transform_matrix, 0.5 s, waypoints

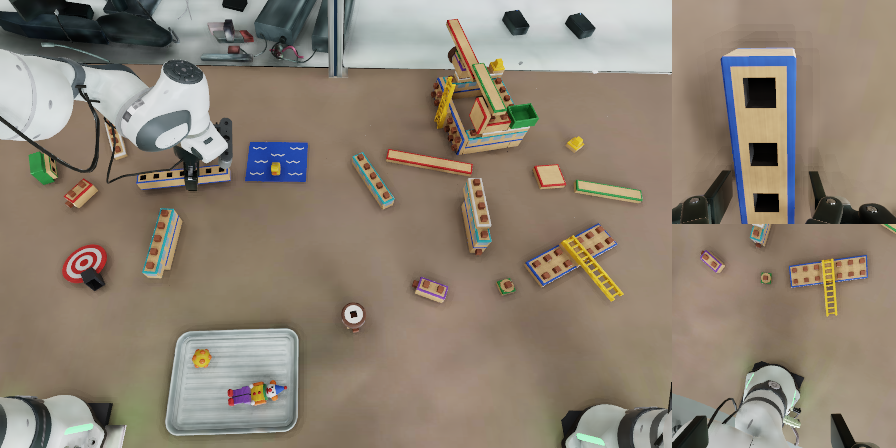R 231 -534 540, -12 6 -99, 39 -92 -10, 87. L 587 367 18, -3 24 -97, -99 -14 0, 58. Camera 11 -1 904, 45 0 -89, 2 -100 1
right matrix: 0.913 0.390 -0.121 0.231 0.399 -0.915 0.055 -0.534 -0.089 -0.099 -0.991 0.540; gripper: 0.087
left matrix: 0.139 -0.990 -0.035 0.587 -0.960 -0.143 0.242 0.367 -0.245 0.000 -0.970 0.018; gripper: 0.058

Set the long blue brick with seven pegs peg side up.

right matrix: 0.912 0.392 -0.116 0.232 0.400 -0.915 0.051 -0.534 -0.086 -0.093 -0.992 0.540
left matrix: 0.137 -0.990 -0.043 0.585 -0.955 -0.143 0.261 0.367 -0.264 0.006 -0.964 0.024
